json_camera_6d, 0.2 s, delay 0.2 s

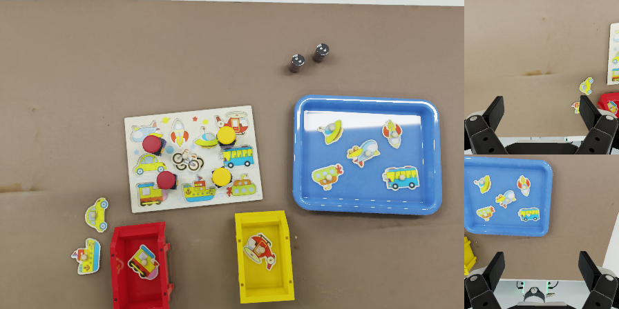R 446 -40 545, -2 21 98, 100 0 2, 88. L -480 -42 558, -1 20 98, 100 3 0, 88. Camera 867, 1 -14 -99
{"right": {"position": [0.446, -0.040, 0.545], "rotation": [-0.005, -0.978, 0.208, 1.000, -0.001, 0.022], "gripper": 0.088}, "left": {"position": [-0.480, -0.042, 0.558], "rotation": [0.027, -0.979, 0.204, 1.000, 0.029, 0.004], "gripper": 0.088}}

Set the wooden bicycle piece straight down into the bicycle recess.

{"right": {"position": [0.402, -0.053, 0.581], "rotation": [-0.004, -0.967, 0.255, 0.997, -0.023, -0.071], "gripper": 0.088}, "left": {"position": [-0.480, -0.042, 0.558], "rotation": [0.027, -0.979, 0.204, 1.000, 0.029, 0.004], "gripper": 0.088}}
